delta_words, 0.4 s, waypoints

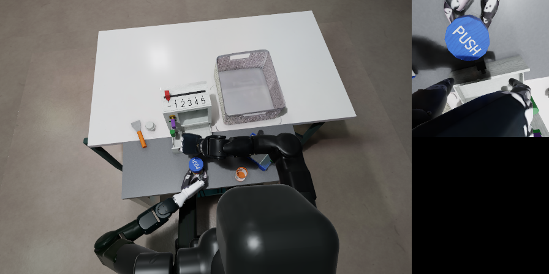R -72 909 344, 2 99 17, -99 0 11, 76, tips -15 64 175, -16 154 183, -23 96 122, -42 99 120, -60 102 115. L -59 1009 291, 2 16 99, 100 1 -3, 44, tips -4 91 170, -6 152 180, 4 105 117, 24 109 118, 42 111 116. Camera 1043, -2 91 40, 100 2 0

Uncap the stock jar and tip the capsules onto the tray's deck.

R right 0 open 6t500501500i500499500 L left 3 down 3 away 2 ccw 1 close 44t500500500i500500500
